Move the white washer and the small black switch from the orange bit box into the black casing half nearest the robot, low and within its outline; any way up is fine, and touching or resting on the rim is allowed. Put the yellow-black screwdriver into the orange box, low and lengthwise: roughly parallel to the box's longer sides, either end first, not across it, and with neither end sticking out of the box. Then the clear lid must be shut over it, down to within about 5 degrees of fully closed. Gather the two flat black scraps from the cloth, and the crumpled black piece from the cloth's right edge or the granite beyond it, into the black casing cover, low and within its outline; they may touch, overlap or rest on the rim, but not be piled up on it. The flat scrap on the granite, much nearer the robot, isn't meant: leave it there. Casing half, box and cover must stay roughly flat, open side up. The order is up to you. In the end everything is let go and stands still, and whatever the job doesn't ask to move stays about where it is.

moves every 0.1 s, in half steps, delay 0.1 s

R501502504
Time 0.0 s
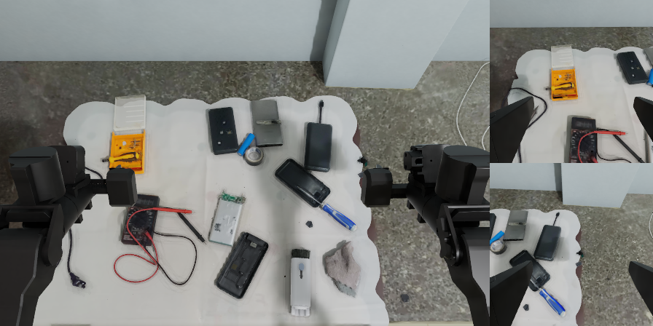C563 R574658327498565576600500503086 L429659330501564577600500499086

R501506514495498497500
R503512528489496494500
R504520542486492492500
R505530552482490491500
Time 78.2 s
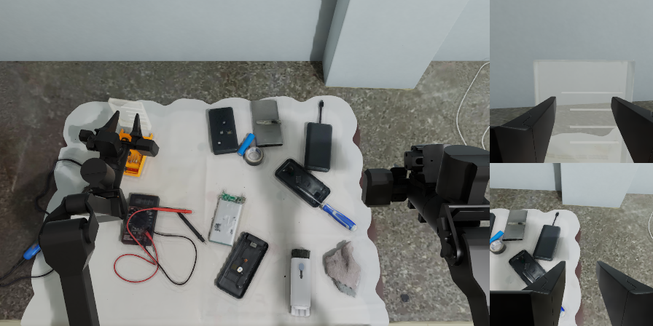C563 R574658327498565576600500503027 L423704392518484597598499481060

L500492500
L500500500
L500500500
hold
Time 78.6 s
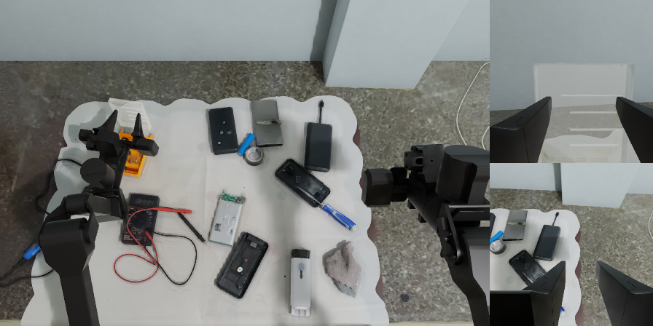C563 R574658327498565576600500503027 L423704392518483597598499481056

hold
hold
L498496490490498512500
L496494478482496526500
L496492478479496532500
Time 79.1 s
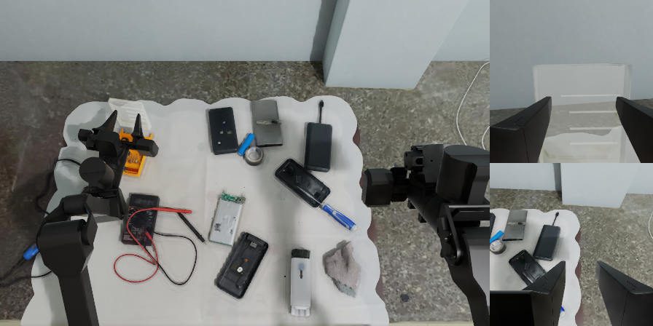C563 R574658327498565576600500503027 L423703390519490598598506482056

L497494484477498533500
L500490490477500531500
L501490492477500531500
L501492496477502533500
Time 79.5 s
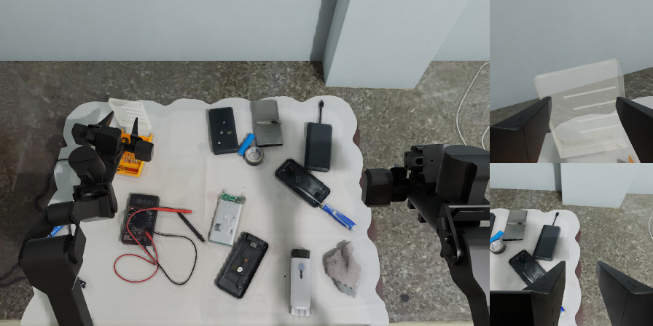C563 R574658327498565576600500503027 L423700388519509598595524480056

L500490498477502533500
L500490500479504532500
L500488502479504530500
L501488504479506530500
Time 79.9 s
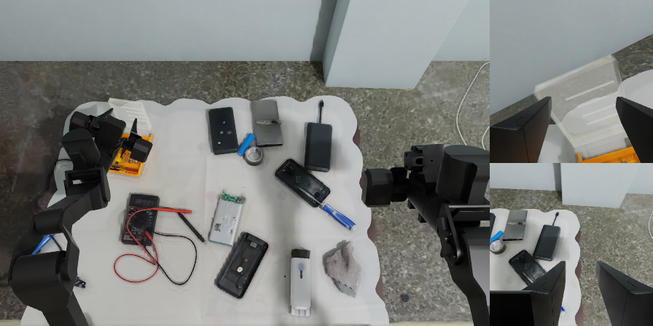C563 R574658327498565576600500503027 L423698388517528594587541472056

L501488506477508531500
L499488508477510531500
L501490508477510531500
L501490508479512530500
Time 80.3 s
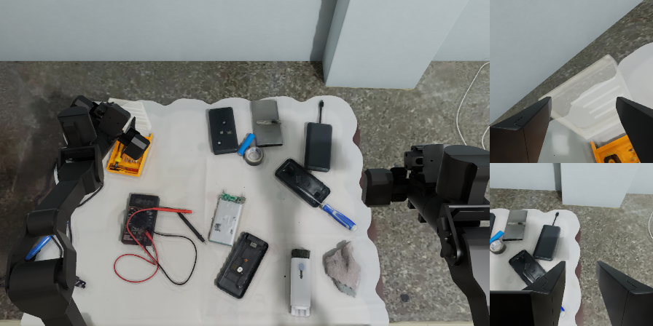C563 R574658327498565576600500503027 L424695390516546587574553458056

L502490510479512528500
L502496510477514529500
L502498510476514527500
L504498509478516526500
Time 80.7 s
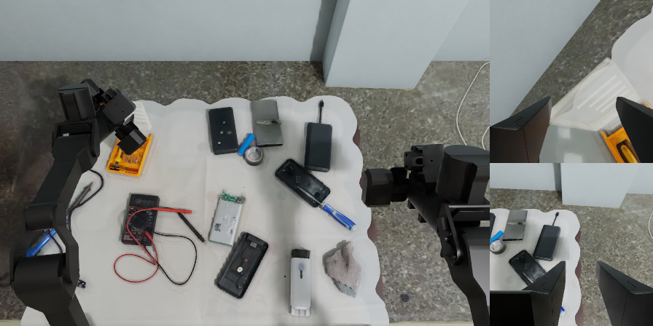C563 R574658327498565576600500503027 L425694392513562577558558443056

L504500511478518524500
L503512516484510515500
L502518520495504505500
L504524522
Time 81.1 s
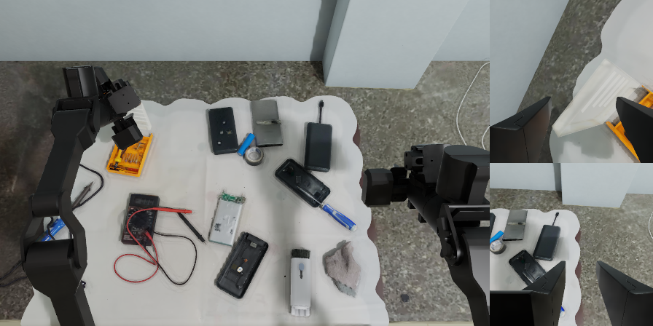C563 R574658327498565576600500503027 L426696396512571569547557433056

L504520520
L500518502
L498520486
L497518484
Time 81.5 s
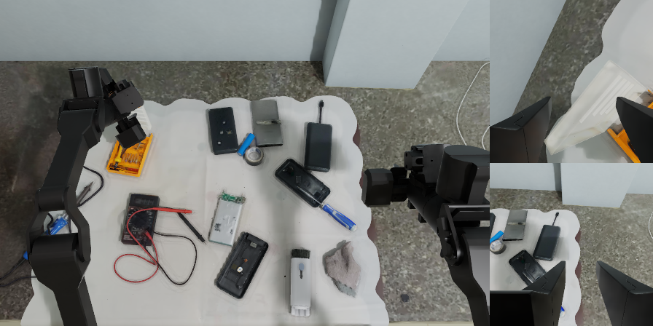C563 R574658327498565576600500503027 L426700396512571569547557433056

L497508482
L495510474
L492510469
L494512469
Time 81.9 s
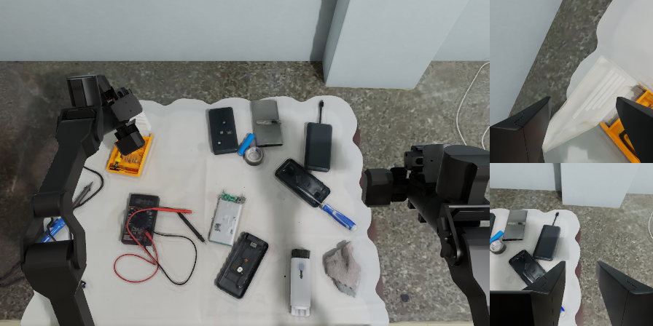C563 R574658327498565576600500503027 L425700392512570570547558434056

L494512469
L497512470
L495512472
L495516472494500501500
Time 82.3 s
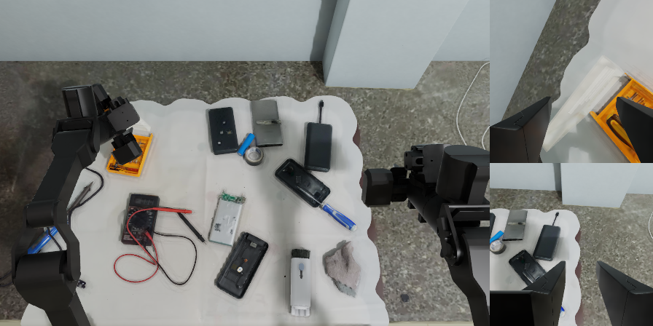C563 R574658327498565576600500503027 L424700386512570570547558434056

L495518472492500501500
L495518470490498502500
L495520470490498502500
L495520470490500502500
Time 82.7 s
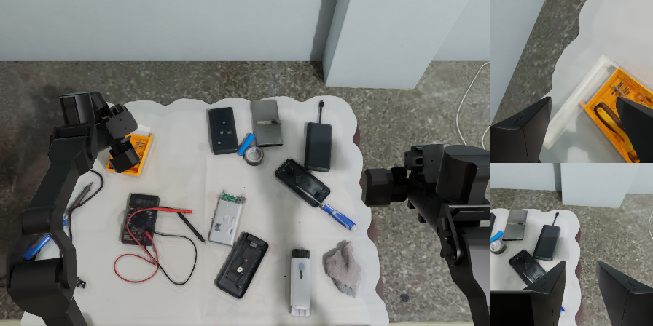C563 R574658327498565576600500503027 L423702381511574567547556431056

L496516476492500501500
L496522480492500499500
L497526482490500500500
L497526482488500502500
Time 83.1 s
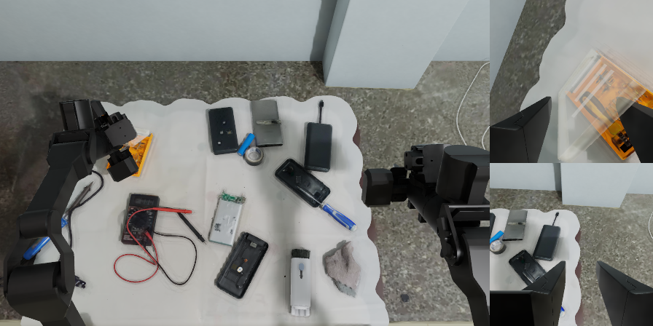C563 R574658327498565576600500503027 L422707377511577562546552428056

L496526480488500502500
L497526482488500502500
L498518488492500501500
L498518488492500501500
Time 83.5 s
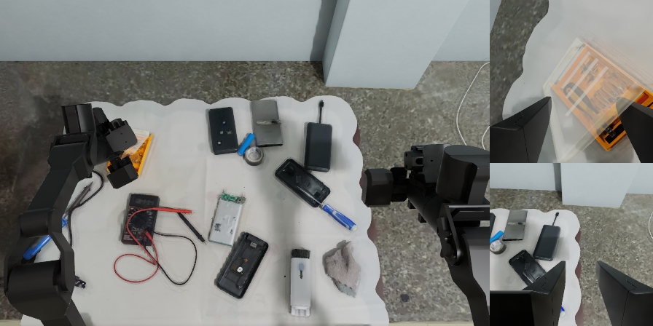C563 R574658327498565576600500503027 L422711374509582556546546424056

L498522486488500502500
L497530482486500502500
L498526486488500502500
L498524488490500502500
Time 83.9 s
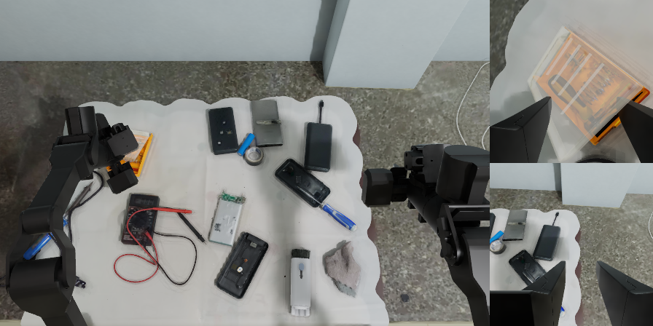C563 R574658327498565576600500503027 L421716371508586550545541421056

L498522486490500502500
L496510480
L496498476
L496490476
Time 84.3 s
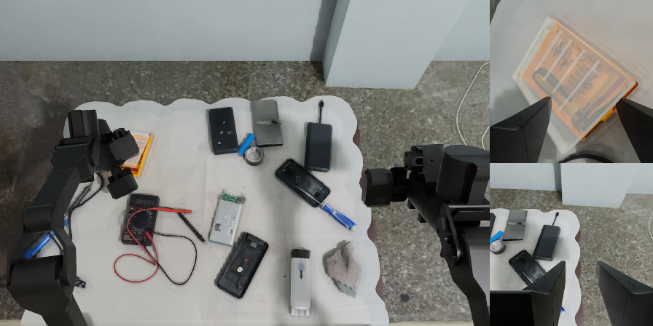C563 R574658327498565576600500503027 L421718367508589546545538419056

L497490484
L495462472
L493428461
L497446470
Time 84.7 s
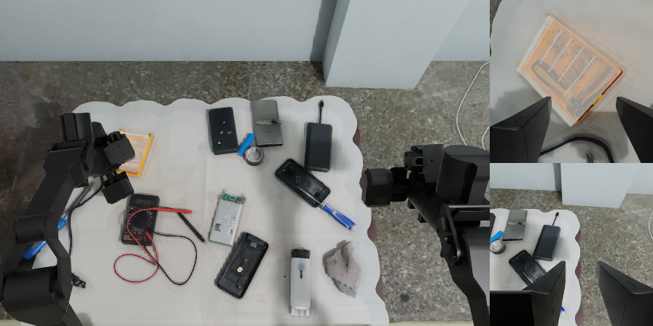C563 R574658327498565576600500503027 L420710362508588546545538419056

L500482490
hold
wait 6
L500496500502498500500
L502484498502492498500
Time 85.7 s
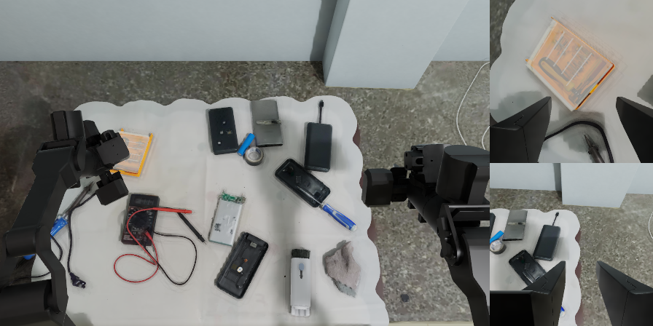C563 R574658327498565576600500503027 L419708360508588546545538419056

L507470493503486493500
L512452488506478491500
L515440481510472486500
L516432477511468484500
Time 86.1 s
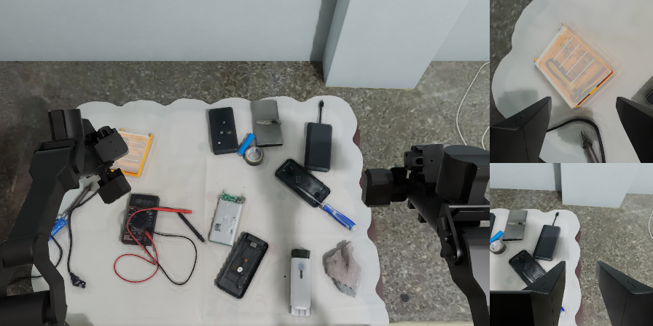C563 R574658327498565576600500503027 L421699358506586551558539428056

L519426472513464479500
L518424464512462477500
L519422460513460473500
L520422456515460471500
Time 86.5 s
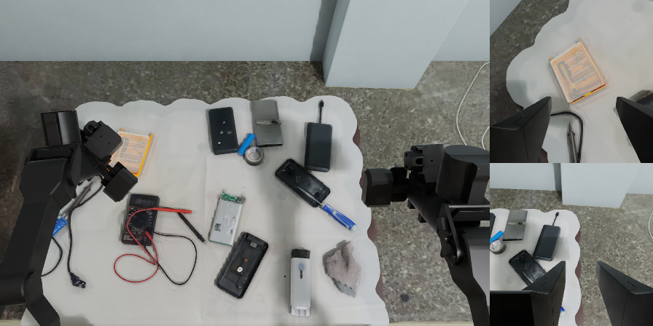C563 R574658327498565576600500503027 L424684351503580560579534450056

L520424452517460471500
L519428450517464471500
L515434448515464469500
L513442449515468469500
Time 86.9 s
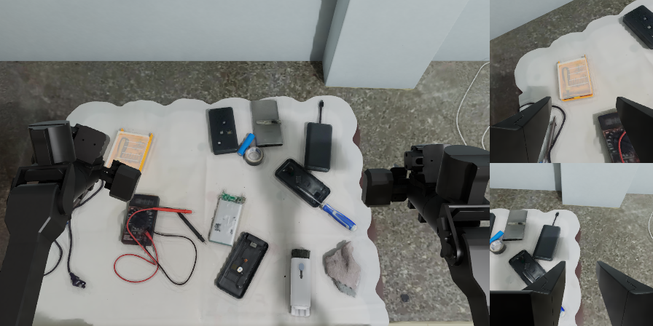C563 R574658327498565576600500503027 L427669341502572569595520477056

L514448453515472471500
L511458457511476474500
L508468466509480480500
L506476475507486484500
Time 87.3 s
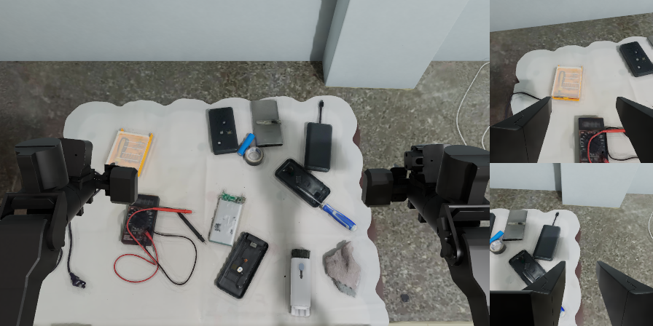C563 R574658327498565576600500503027 L429661332501565576600504496056

L503488483504492491500
L501496494
hold
hold
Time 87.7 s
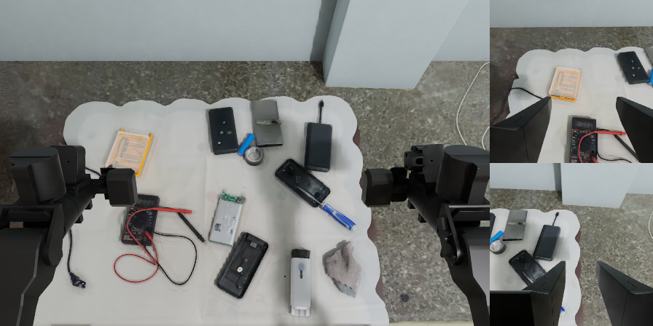C563 R574658327498565576600500503027 L429659330500564577600500499056

hold
hold
hold
hold
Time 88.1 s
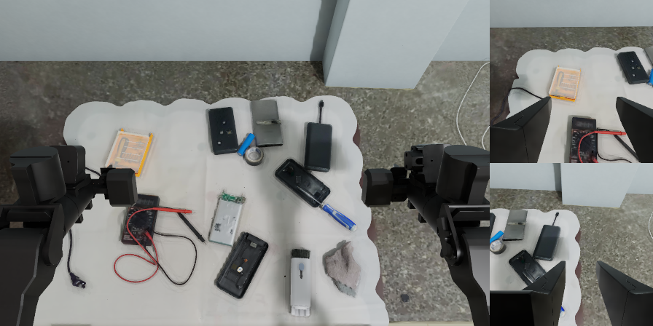C563 R574658327498565576600500503027 L429659330500564577600500499056

hold
hold
hold
hold
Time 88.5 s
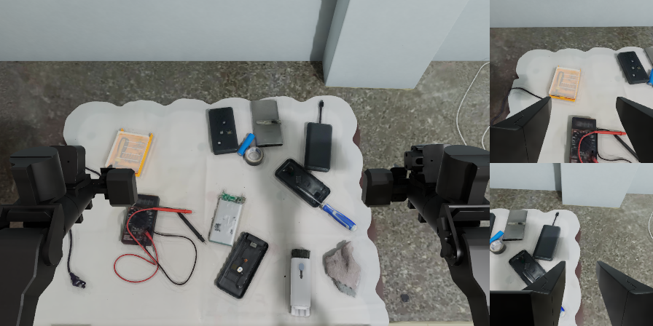C563 R574658327498565576600500503027 L429659330500564577600500499056

hold
hold
hold
hold
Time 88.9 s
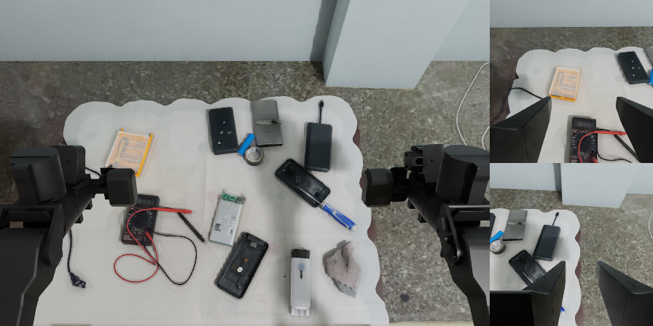C563 R574658327498565576600500503027 L429659330500564577600500499056

done
